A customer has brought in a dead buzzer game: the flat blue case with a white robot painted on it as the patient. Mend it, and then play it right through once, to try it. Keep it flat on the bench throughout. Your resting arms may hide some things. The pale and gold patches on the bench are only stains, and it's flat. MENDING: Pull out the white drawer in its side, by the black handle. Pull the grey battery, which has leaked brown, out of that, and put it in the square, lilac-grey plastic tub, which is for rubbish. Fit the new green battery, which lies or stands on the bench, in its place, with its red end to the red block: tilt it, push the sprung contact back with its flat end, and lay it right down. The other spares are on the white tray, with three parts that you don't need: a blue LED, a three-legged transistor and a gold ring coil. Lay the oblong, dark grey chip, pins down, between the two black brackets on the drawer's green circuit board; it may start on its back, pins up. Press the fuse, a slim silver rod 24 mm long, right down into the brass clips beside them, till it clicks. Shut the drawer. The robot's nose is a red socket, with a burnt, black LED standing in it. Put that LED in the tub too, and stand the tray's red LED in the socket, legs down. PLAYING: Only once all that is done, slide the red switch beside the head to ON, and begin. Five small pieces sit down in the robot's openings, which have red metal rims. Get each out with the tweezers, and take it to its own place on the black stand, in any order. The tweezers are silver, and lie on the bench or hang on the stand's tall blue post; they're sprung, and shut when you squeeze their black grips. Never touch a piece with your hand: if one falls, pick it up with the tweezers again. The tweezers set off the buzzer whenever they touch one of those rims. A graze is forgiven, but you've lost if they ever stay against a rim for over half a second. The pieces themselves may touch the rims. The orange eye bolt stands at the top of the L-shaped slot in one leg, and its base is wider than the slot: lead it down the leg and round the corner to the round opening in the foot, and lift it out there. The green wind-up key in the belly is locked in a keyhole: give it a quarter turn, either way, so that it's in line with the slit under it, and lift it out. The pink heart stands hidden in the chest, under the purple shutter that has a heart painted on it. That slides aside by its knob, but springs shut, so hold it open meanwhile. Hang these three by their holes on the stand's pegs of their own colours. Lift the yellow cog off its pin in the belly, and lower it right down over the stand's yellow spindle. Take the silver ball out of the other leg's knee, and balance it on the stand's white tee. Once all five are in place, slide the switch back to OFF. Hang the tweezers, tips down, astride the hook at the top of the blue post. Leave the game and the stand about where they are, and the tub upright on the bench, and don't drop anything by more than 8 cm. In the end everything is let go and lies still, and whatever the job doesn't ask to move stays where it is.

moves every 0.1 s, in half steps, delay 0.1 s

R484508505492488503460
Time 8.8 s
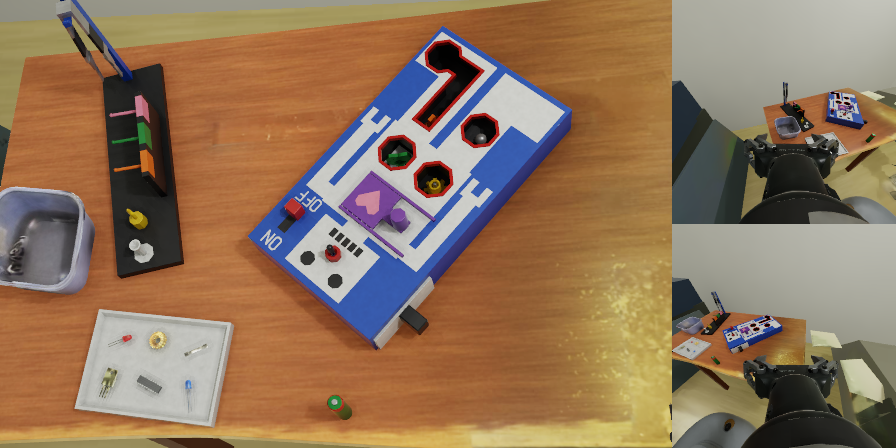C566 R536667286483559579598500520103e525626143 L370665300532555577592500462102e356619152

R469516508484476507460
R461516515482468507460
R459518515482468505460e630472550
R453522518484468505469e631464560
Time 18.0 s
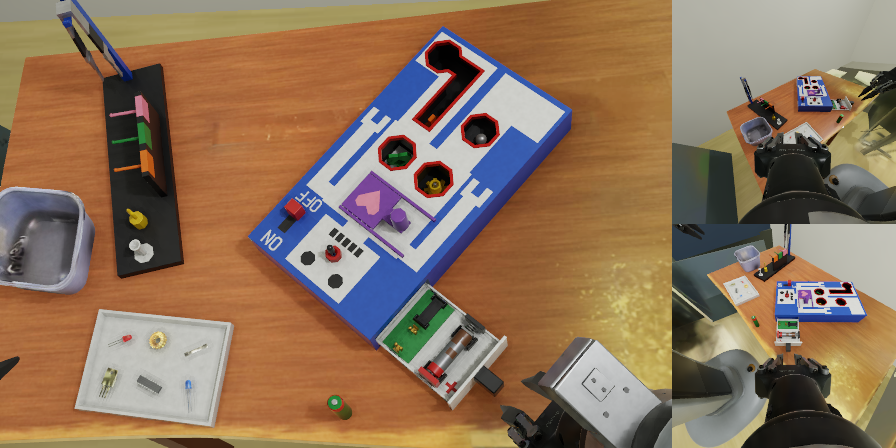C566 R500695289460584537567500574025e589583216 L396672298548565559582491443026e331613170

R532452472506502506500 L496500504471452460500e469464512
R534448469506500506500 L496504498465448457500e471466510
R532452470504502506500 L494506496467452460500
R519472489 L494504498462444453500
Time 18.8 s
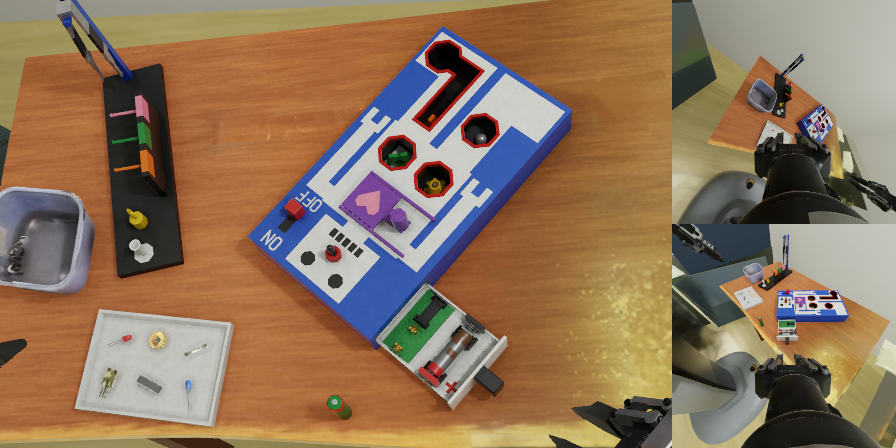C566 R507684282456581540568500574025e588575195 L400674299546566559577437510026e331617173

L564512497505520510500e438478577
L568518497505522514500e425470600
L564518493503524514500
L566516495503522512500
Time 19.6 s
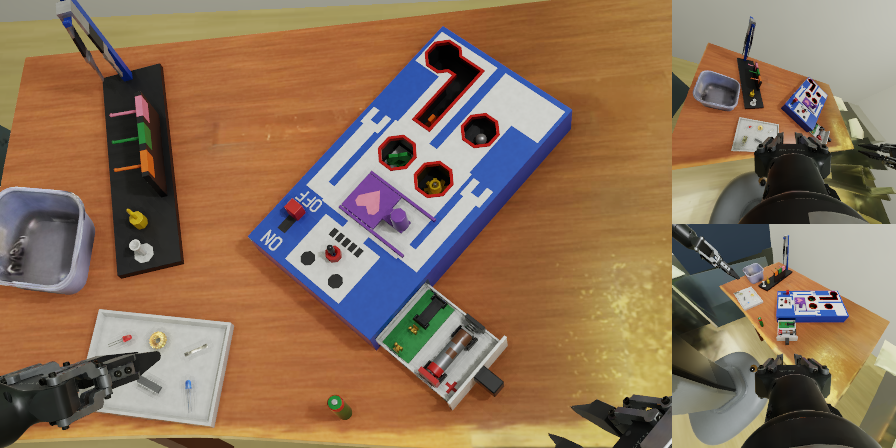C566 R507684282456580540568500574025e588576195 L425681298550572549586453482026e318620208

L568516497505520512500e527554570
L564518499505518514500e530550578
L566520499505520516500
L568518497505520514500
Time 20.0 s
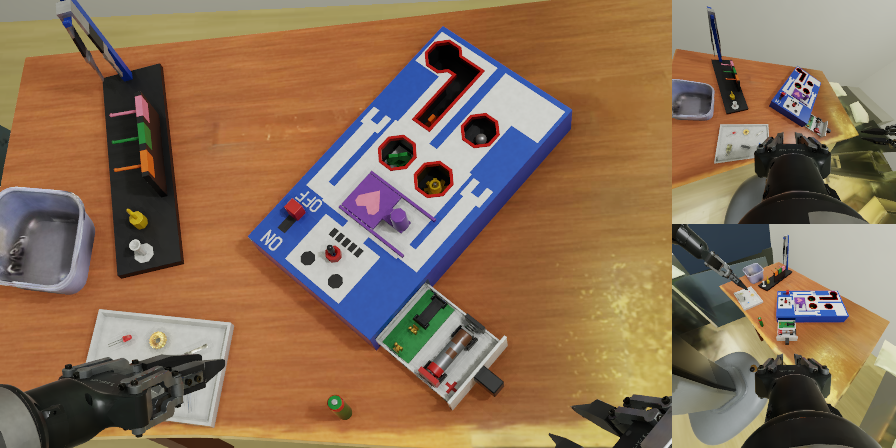C566 R507684282456580540568500574025e588576195 L439684297549575544587462468026e326632221

L564518501505520514500e549548569
L566520499505520516500e552540582
L560518502505518516500
L564518497503520516500
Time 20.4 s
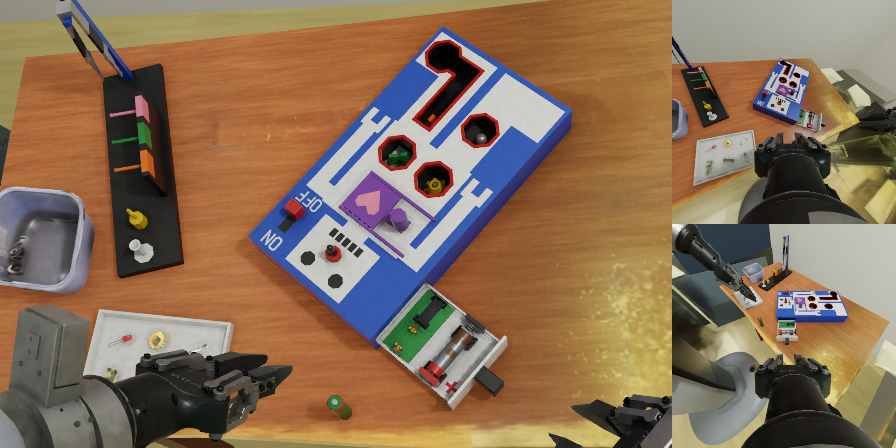C566 R507684282456580540568500574025e588576195 L453688297547578540585473454026e337642236

L566520499503520520500e557506620
L556518502503518518500e550496611
L556520502503518520500
L556522502502518522500
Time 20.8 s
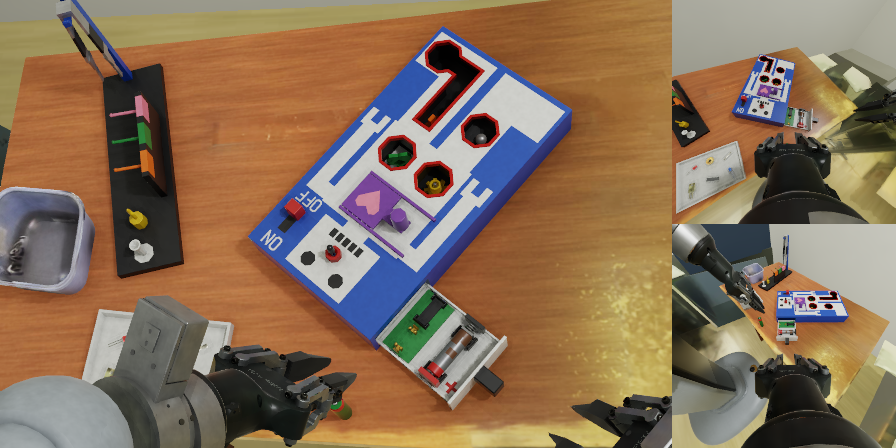C566 R507684282456580540568500574025e588576195 L464691297541584536581485443026e349644255

L556516500501516518500e567482595
L535520509501510514500e548478573
L527524508501508510500
L521524508501506508500
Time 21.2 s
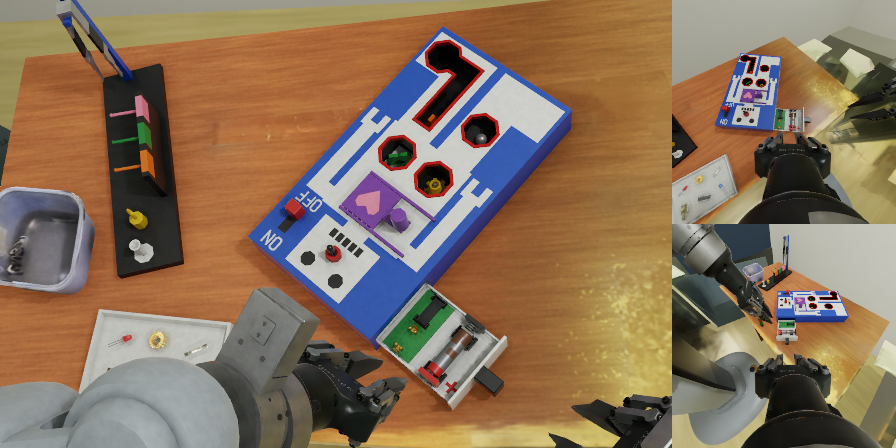C566 R507684282456580540568500574025e588576195 L474694296537587533577492436026e360642269

L518518505500504506500e523476542
L513514507500504506500e518466551
L511510507502504506500
L510510503
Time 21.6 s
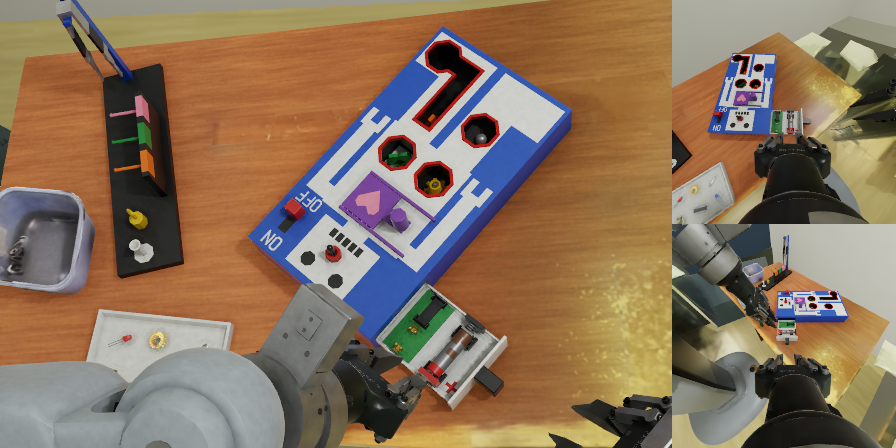C566 R507684282456580540568500574025e588576195 L477698298534589532575496433026e365637277

L510508501500502502500e513470537
L508508505e512458547
L507506508502504504500
L506508502
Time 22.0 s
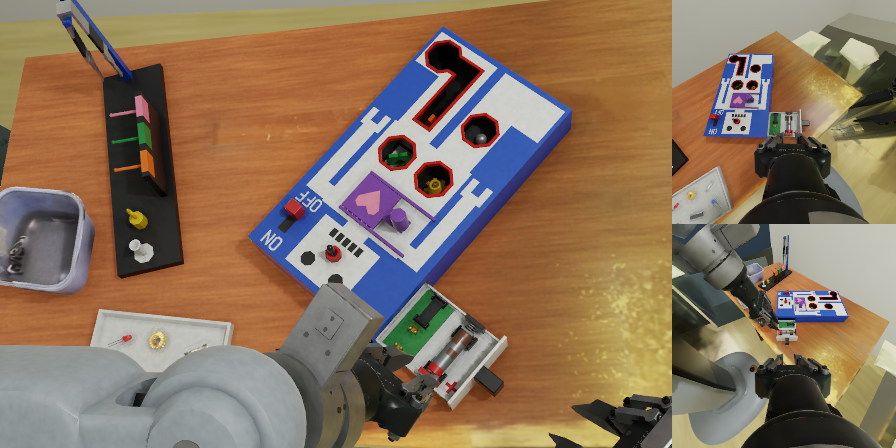C566 R507684282456580540568500574025e588576195 L479699298533589532574497432026e367633282

L504504500e510478521
Le503478520
hold
hold
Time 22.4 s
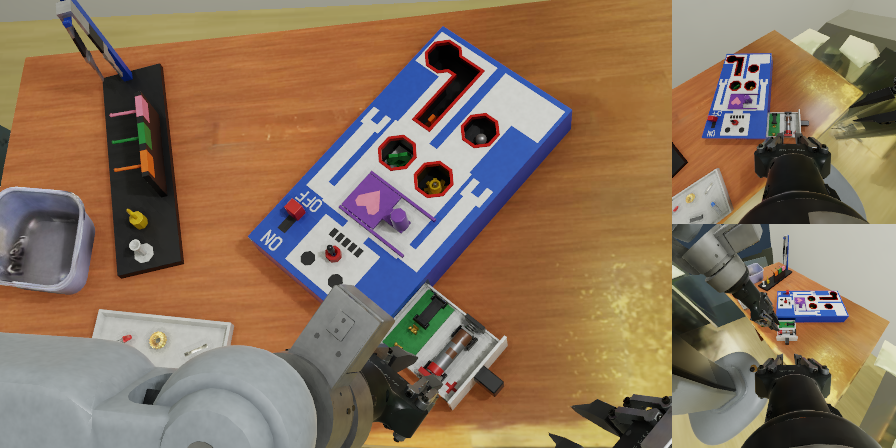C566 R507684282456580540568500574025e588576195 L480700298532589532573498432026e369631285

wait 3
L509512511
L516520521
L516522525e522470530
L511516519e521458539
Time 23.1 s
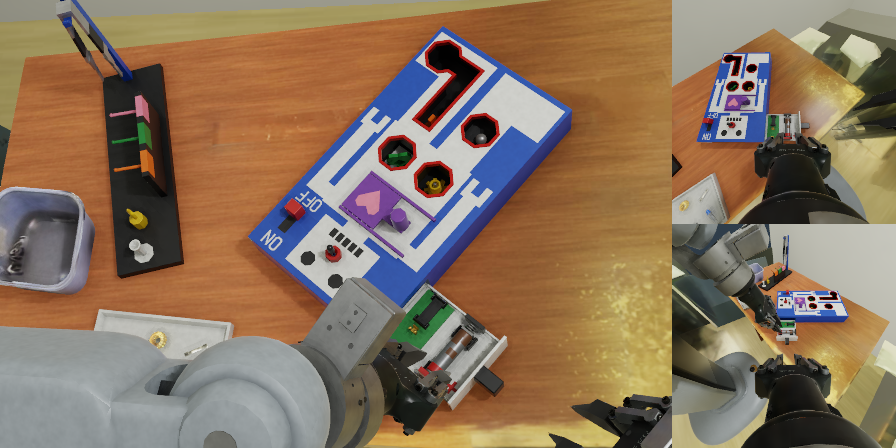C566 R507684282456580540568500574025e588576195 L482703300533589531573497432026e370630286

L505512518
L503514510
L505514508e516476521
L504512506e518468525
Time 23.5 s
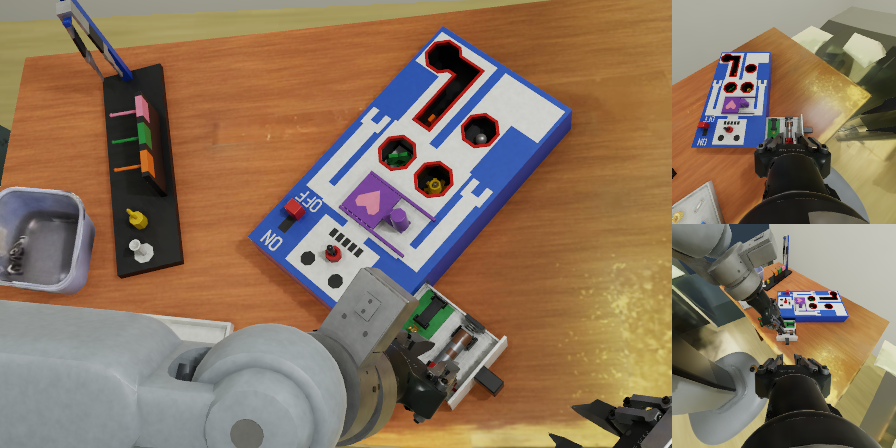C566 R507684282456580540568500574025e588576195 L483706302533589531573497432026e373625290

L503504508
L500508504
L502510502
L500512502e511484511
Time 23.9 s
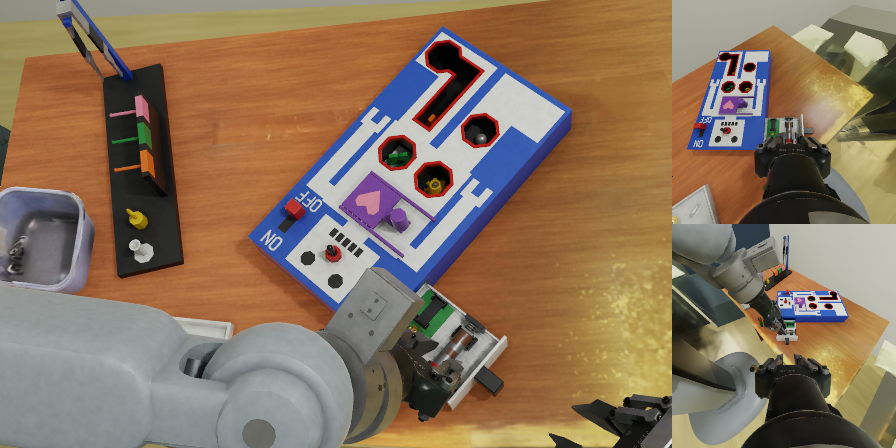C566 R507684282456580540568500574025e588576195 L484707303532589532573498432026e374621293

L502508498e511484513
hold
hold
hold
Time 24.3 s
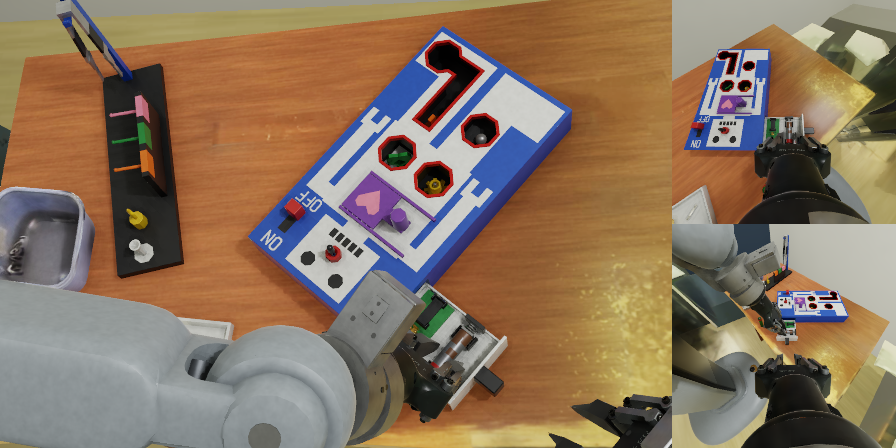C566 R507684282456580540568500574025e588576195 L484708303532589532573498432026e375620294

L500500500500500502474
L500500500498500502474
L500500502500500500484
L500500502500500500488
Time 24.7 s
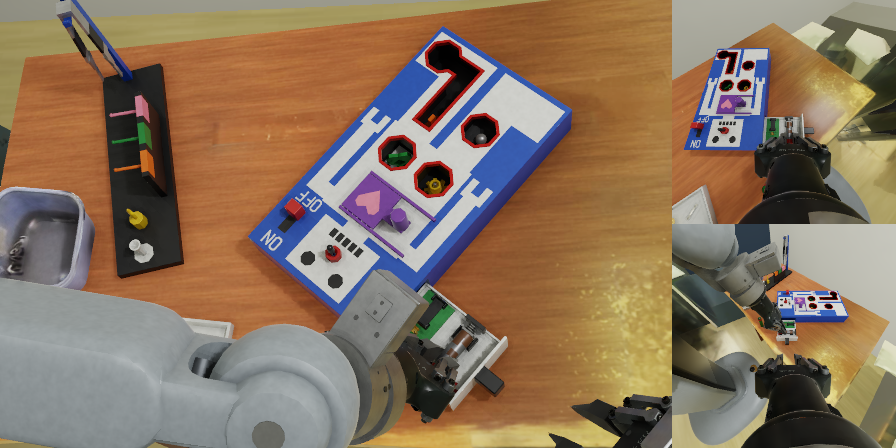C566 R507684282456580540568500574025e588576195 L484708303532589531573498432013e376620294

L498500502500500500488
L500500500500500500488
L500500500
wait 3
L500486500
L498472500
L482448505500506502490
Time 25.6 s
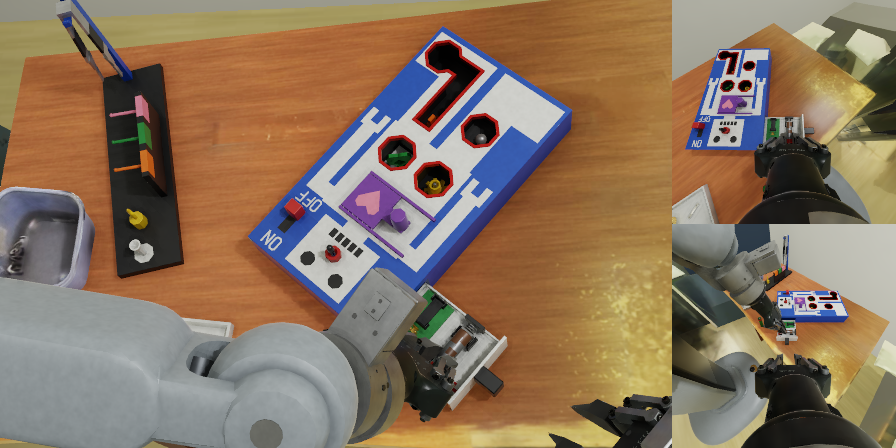C566 R507684282456580540568500574025e588576195 L483706303532590531574498432013e374617295

L469434510500512504490
L451444520500516504490e455424521
L443462516498518506490e449416520
L431474519499518508490
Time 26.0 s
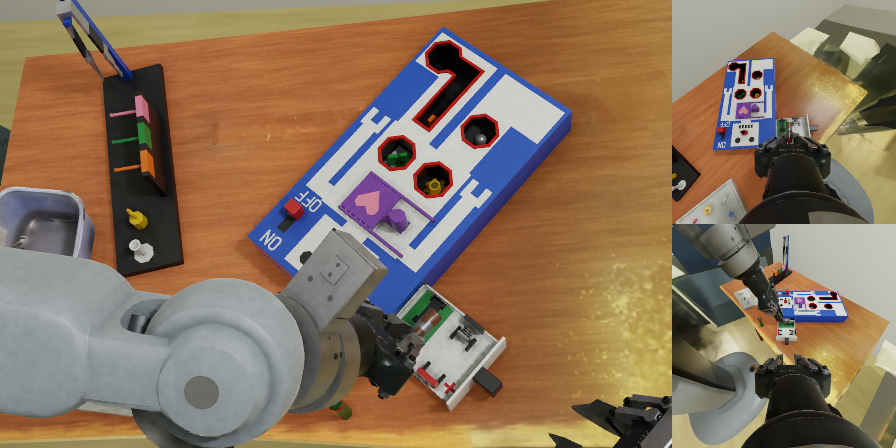C566 R507684282456580540568500574025e588576195 L474696307531591528566500425013e367607298

L463482509500512504490
L459486509500512504490e474440506
L446484508498520506490e466422505
L428480527501520508490
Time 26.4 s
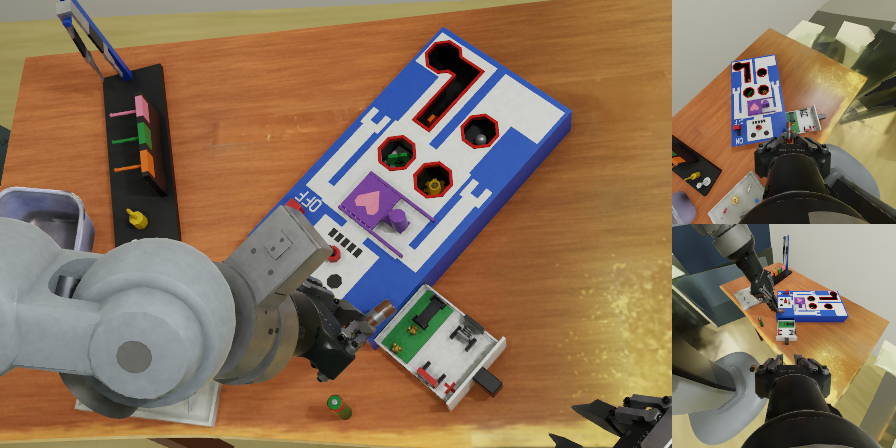C566 R507684282456580540568500574025e588576195 L464693309531592524557502418013e359595298

L457490511498512506490
L459492509498512504490e480448498
L447490510498518504490e476418496
L426486526501518508490
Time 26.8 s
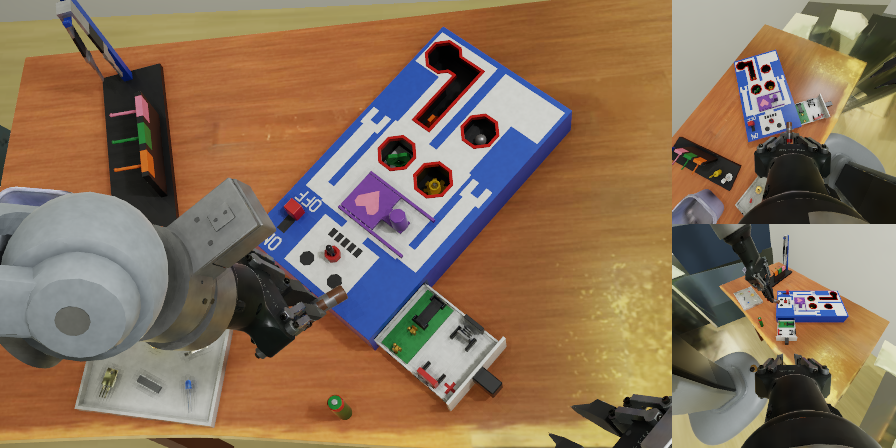C566 R507684282456580540568500574025e588576195 L454690313530593520548503412013e353583297

L455492511498512506490
L455494511498512504490e491438493
L441494514498518506490e489424489
L424490526499520508490
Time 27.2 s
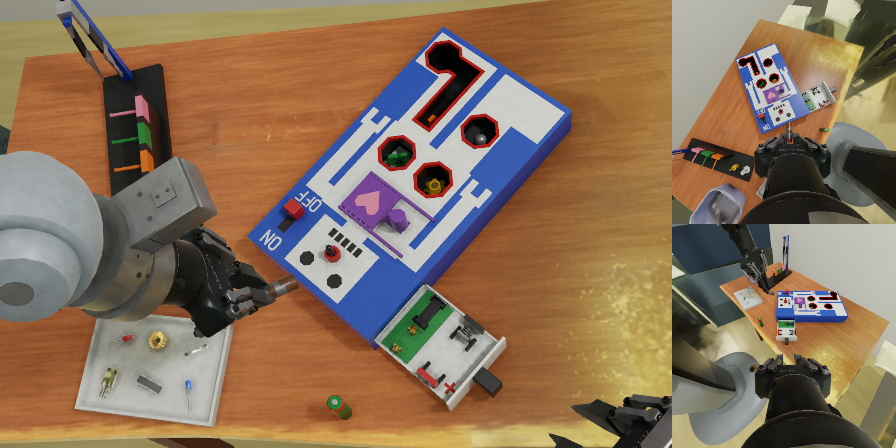C566 R507684282456580540568500574025e588576195 L445689314529595516539503408013e349572295

L453496516498512504490
L453498516498510504490
L443496514498518504490e497440486
L424494526498518506490e499428482
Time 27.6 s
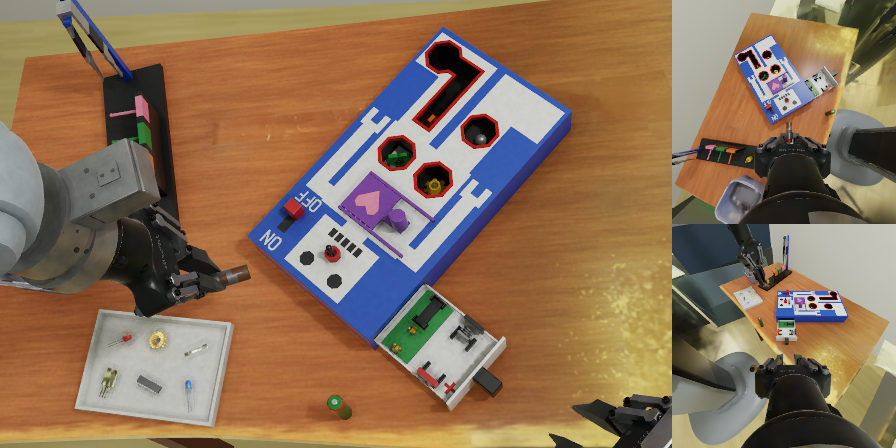C566 R507684282456580540568500574025e588576195 L432688318527596510526503404013e345562291

L451494518500512506490
L453498516498512504490
L443498514496518504490e505456488
L424500528498518506490e507450487
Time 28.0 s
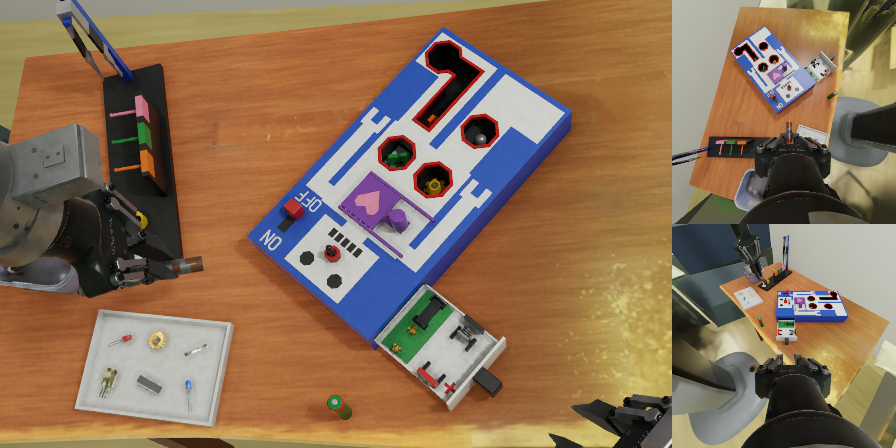C566 R507684282456580540568500574025e588576195 L421687321525597506514502401013e345553289

L451498520500512504490
L451500516498510502490
L441500516496518502490e503476492
L424502526498518504490e501476492
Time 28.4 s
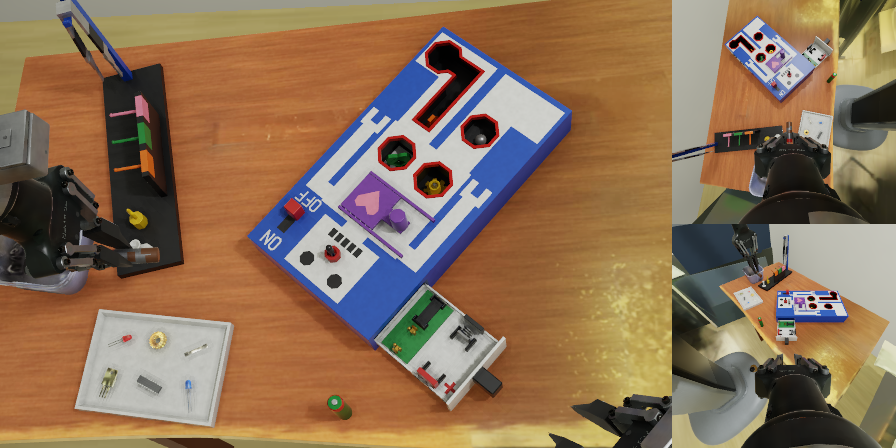C566 R507684282456580540568500574025e588576195 L411687324524597501502501400013e345547287

L451500520500512504490
L453506516498512504490
L443508516496518502490
L430510523498516504490
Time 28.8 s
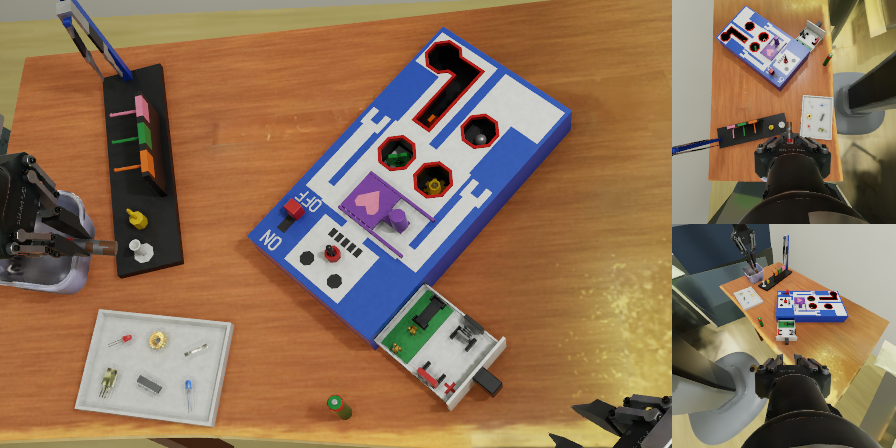C566 R507684282456580540568500574025e588576195 L400689327522597497490499400013e345545286

L451504520500510502490
L463506513498508502490e486512495
L465508513498510502490e488516497
L469512510498508500490
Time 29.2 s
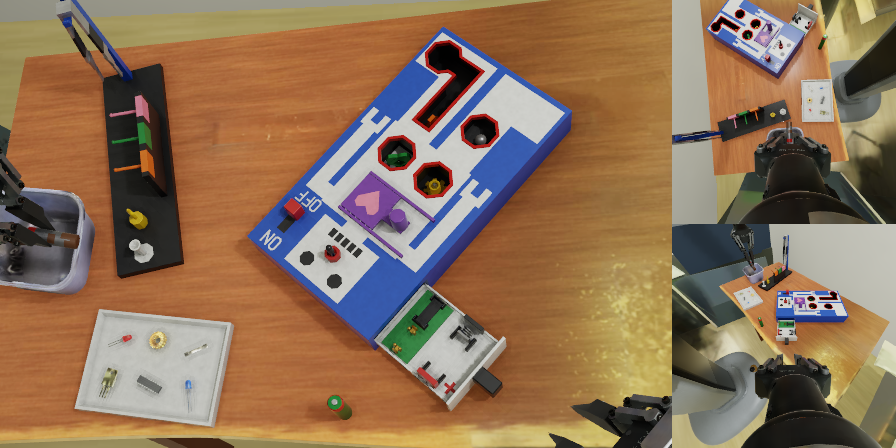C566 R507684282456580540568500574025e588576195 L391690331520598495482499402013e344546285

L475510508498506500490
L476508504498504502490
L480506503500504502490
L484506501500504500490
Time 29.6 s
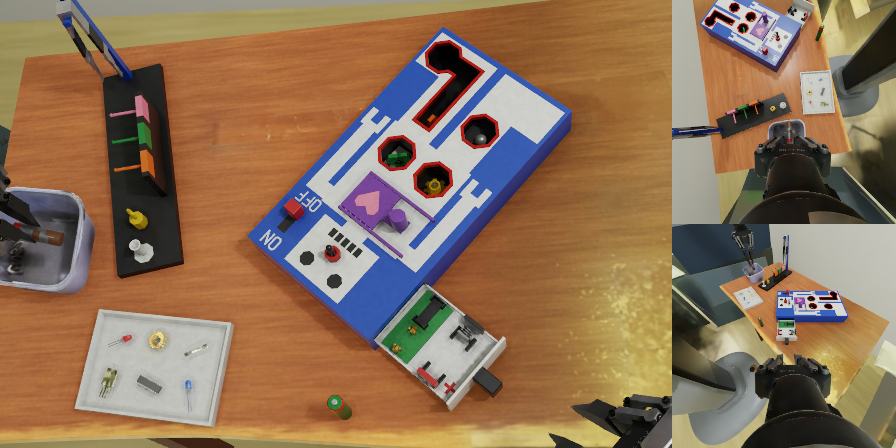C566 R507684282456580540568500574025e588576195 L387691332520598494478498402013e343548286

L484506501498504500490
L484506501
L486504503498504502490
L488504499
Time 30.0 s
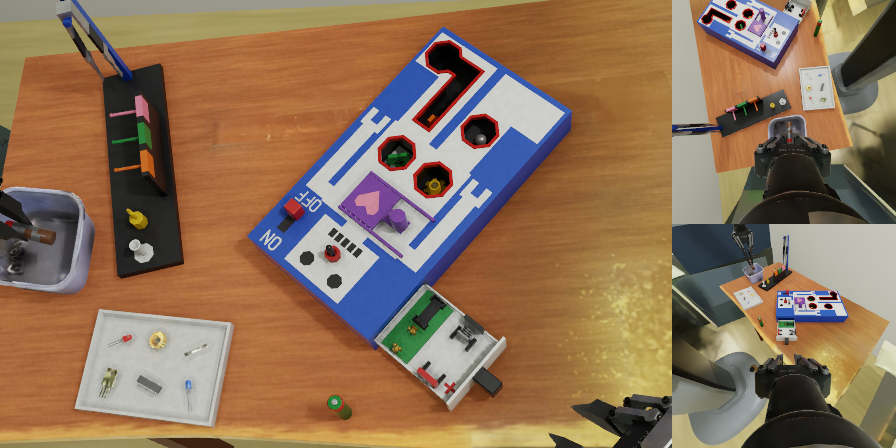C566 R507684282456580540568500574025e588576195 L385692333520598493476498403013e343549286

L492504501
L496502498
L498502496
hold
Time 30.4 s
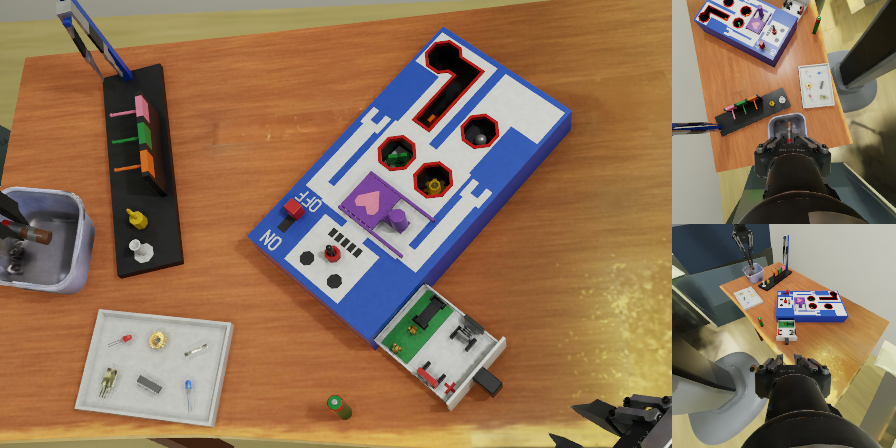C566 R507684282456580540568500574025e588576195 L384692333519598492476497403013e343550287

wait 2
L500524500
L500542502
L500544502
L500522506
L502518506
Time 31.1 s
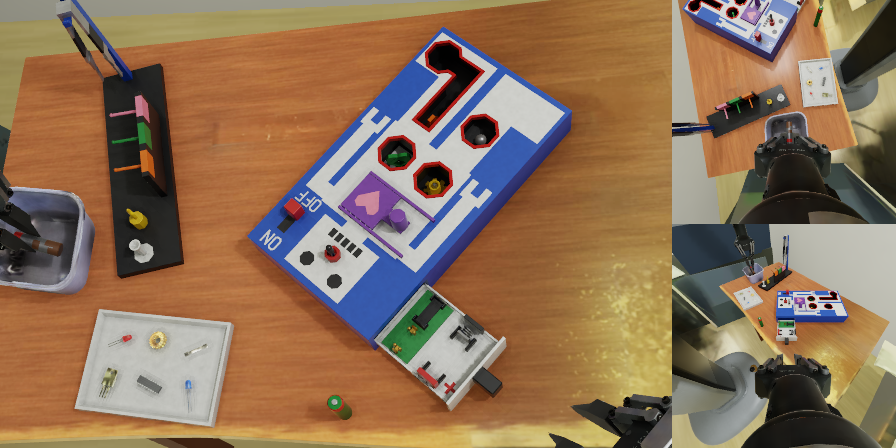C566 R507684282456580540568500574025e588576195 L384700333519598491475496403013e345554289

L503520508
L502522504
L500516506e494518502
L502514506e494516500
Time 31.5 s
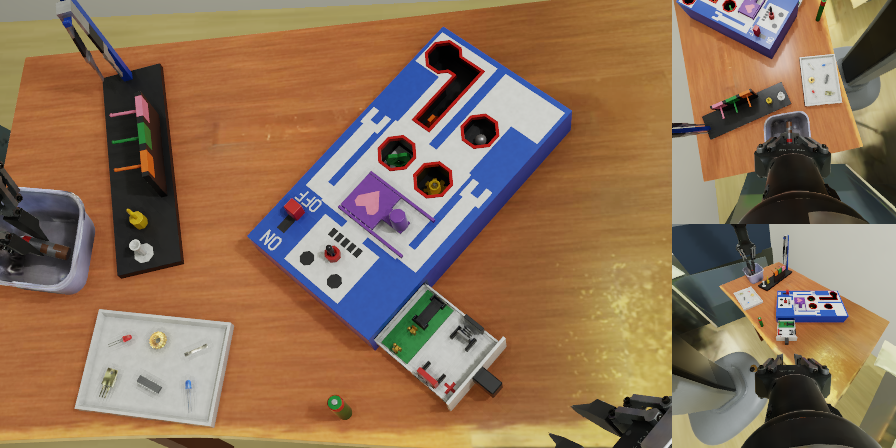C566 R507684282456580540568500574025e588576195 L384703334519598492475497403013e346556291

L500512504
L500512502
L500512504
L502510504
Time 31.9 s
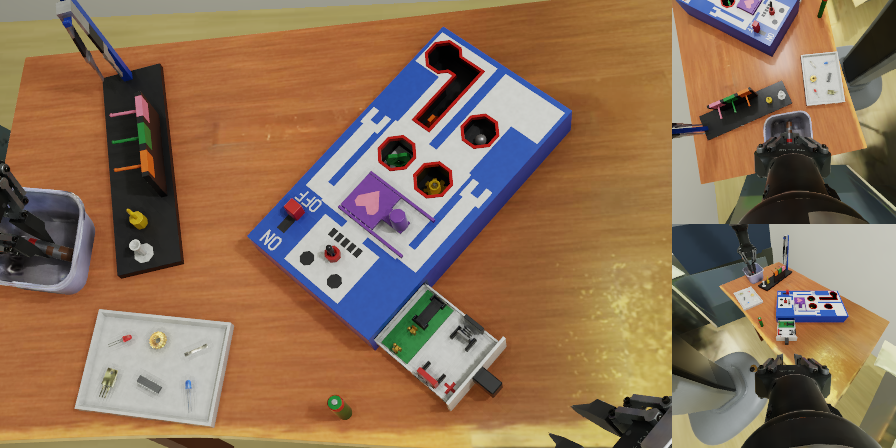C566 R507684282456580540568500574025e588576195 L384706333519598492475496403013e345559291

L502506504
L502500504
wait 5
L500500502502500500514
L500500502502500500514
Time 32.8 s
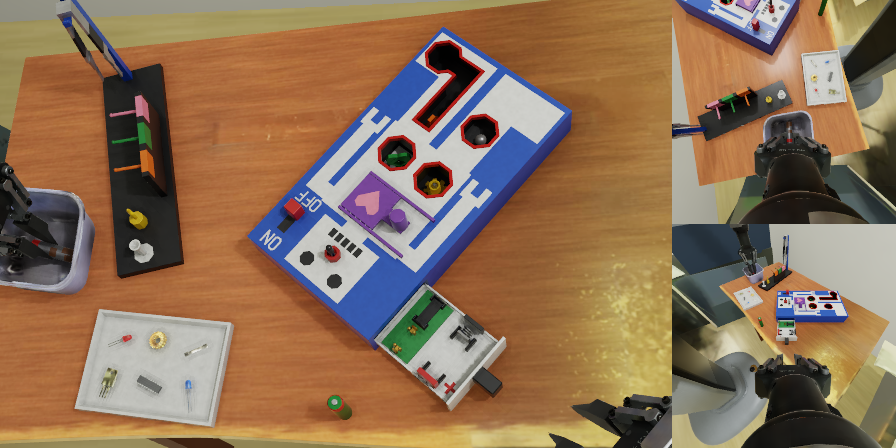C566 R507684282456580540568500574025e588576195 L384707334519598492475497403014e346559291

L500500498500500500512
hold
hold
hold
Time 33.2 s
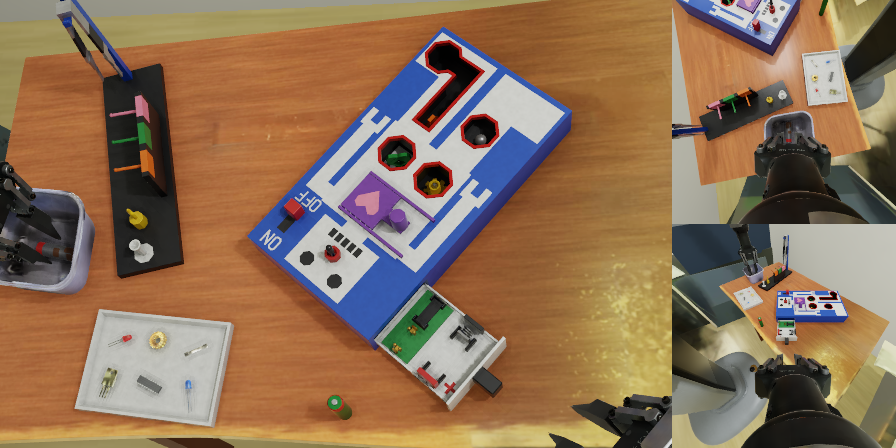C566 R507684282456580540568500574025e588576195 L384707334519598493475497403026e345558291

hold
L500488500
L500474500
L506448498500500498500
L513428491498502496500
L537444479495502488500
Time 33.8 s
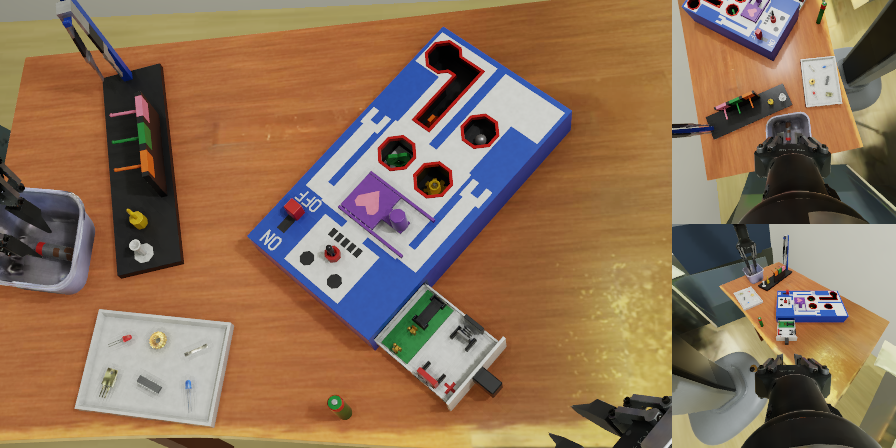C566 R507684282456580540568500574025e588576195 L385697334520598492475497403026e343555288

L556470466495502482500e468502476
L559484457493502482500e468516480
L563490459493502481500
L567496459494504478500
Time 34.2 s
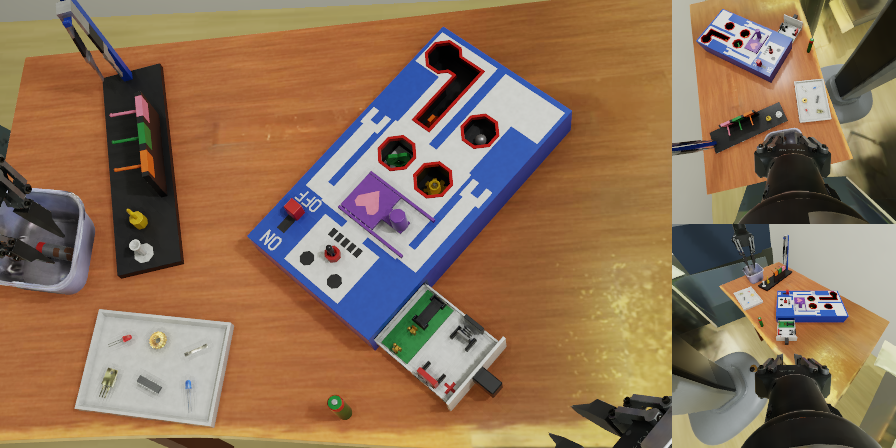C566 R507684282456580540568500574025e588576195 L396692327532594488473497404026e338554284

L565502455492504479500
L540502471495502486500
L540502475495500486500
L554500468495500482500
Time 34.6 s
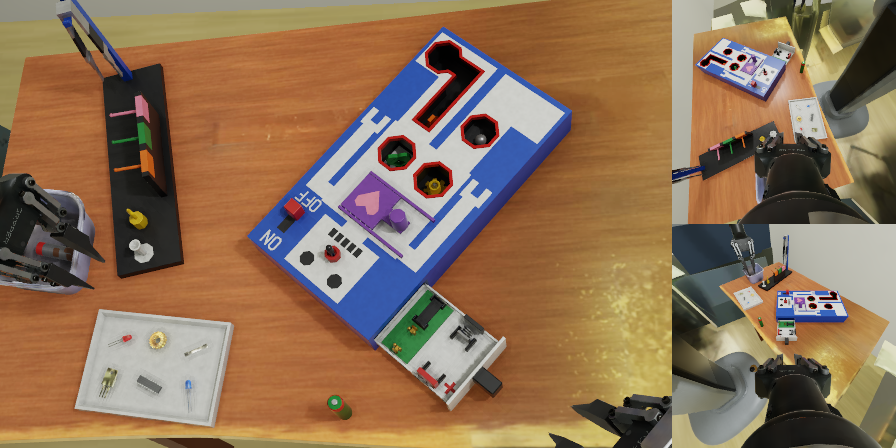C566 R507684282456580540568500574025e588576195 L406692321542589484471496404026e336558284

L565500457492502479500e484536495
L540500473495502486500e486528495
L540502473495502486500
L556498468495502482500
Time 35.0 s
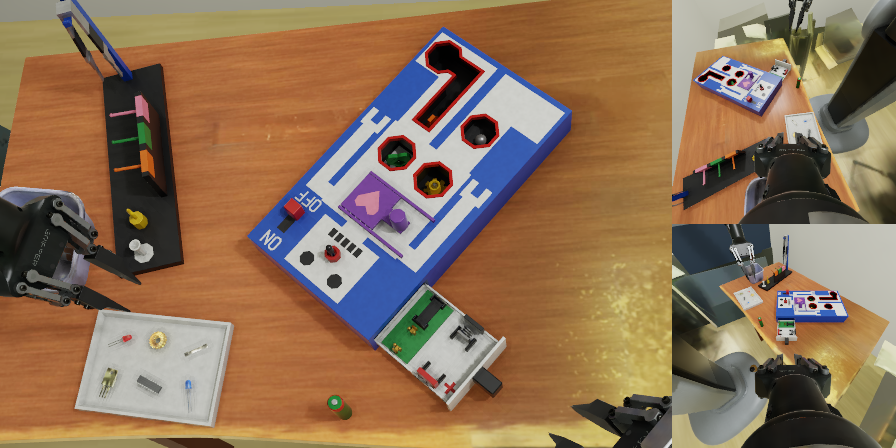C566 R507684282456580540568500574025e588576195 L416692315552583480470496405026e334562283

L565502457492502479500
L540500473497502486500
L538502473497502486500e492528499
L554498468495502482500e494538498
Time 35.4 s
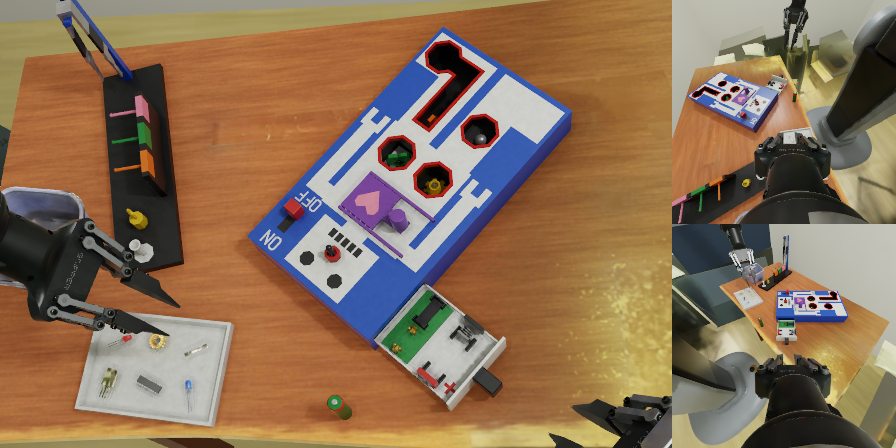C566 R507684282456580540568500574025e588576195 L425692309561576477468497405026e334567284

L563502457492502479500
L540498477495500486500
L540502475495500488500
L556500470497502482500
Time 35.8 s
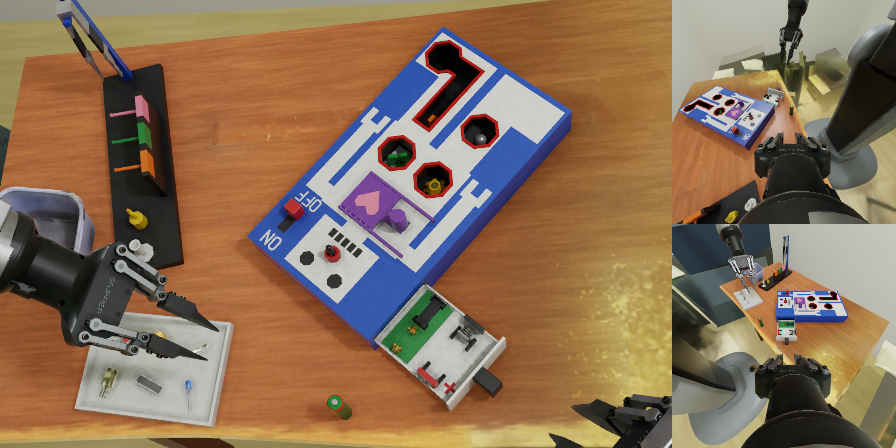C566 R507684282456580540568500574025e588576195 L435691303569567474467497406026e334573285

L559502459495502482500
L538502473495502488500
L531510482497502492500e504532504
L525522488498500494500e506534504
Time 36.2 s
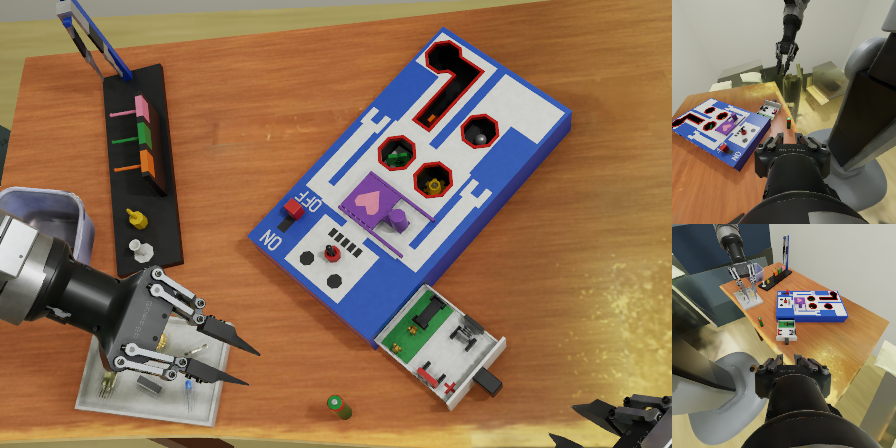C566 R507684282456580540568500574025e588576195 L444692297575560471465498406026e336577287

L521524488
L518520495500500498500
L516514497500500496500
L512512495
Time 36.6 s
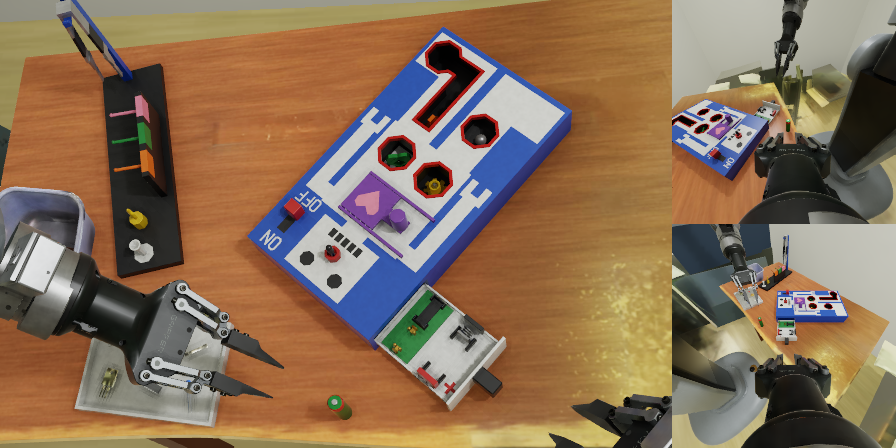C566 R507684282456580540568500574025e588576195 L448696295576558470465498406026e338582288

L510512497
L510510497
L510510497
L508510495500500498500
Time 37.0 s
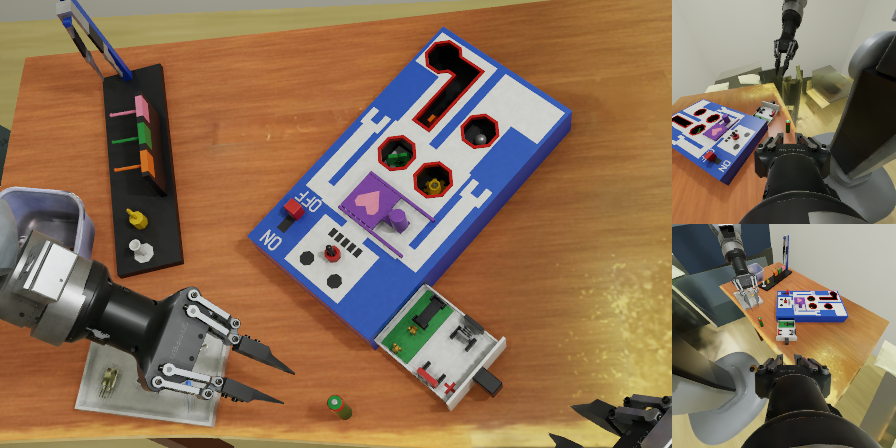C566 R507684282456580540568500574025e588576195 L449698294576557470465498406026e339584289

L508508495
L504506500
hold
hold
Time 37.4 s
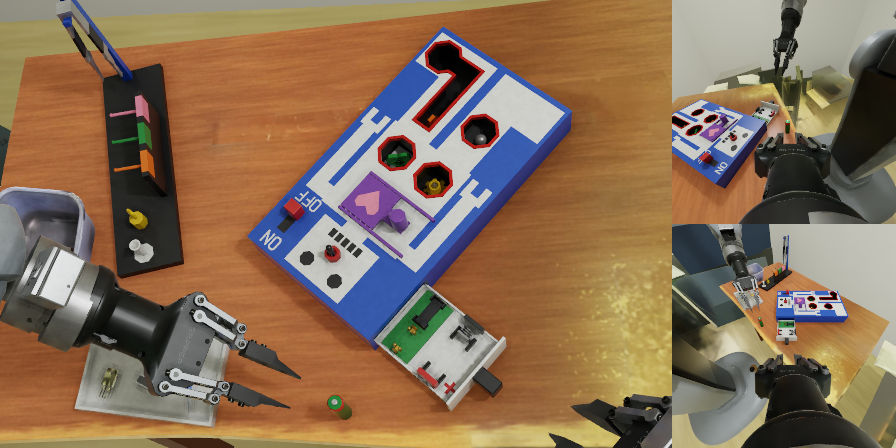C566 R507684282456580540568500574025e588576195 L450699294577557470465498406026e340585289

hold
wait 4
L516508495500500498508
L529516492500500498508
L531518488500500500506
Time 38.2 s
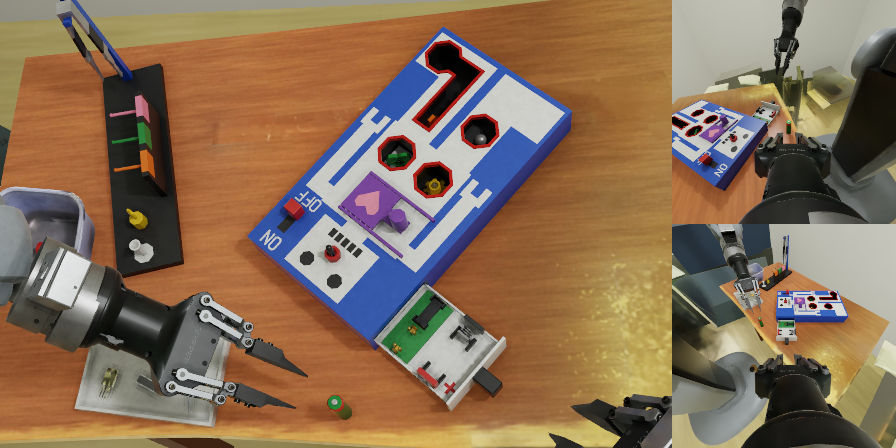C566 R507684282456580540568500574025e588576195 L453701293577556470465499406032e342586290

L520512495
L514510495
L514510495
L512510495
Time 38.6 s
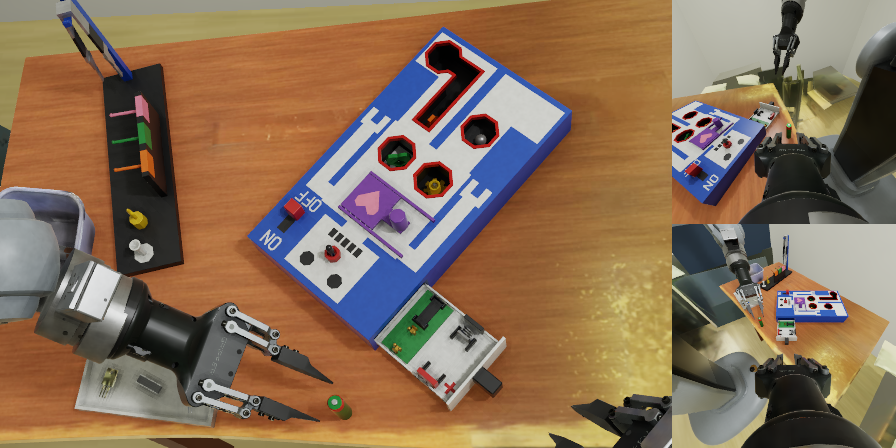C566 R507684282456580540568500574025e588576195 L457703292577556470465499406034e345589292

L510508497
L506506500
L506506500e500512498
L506508498e500514498
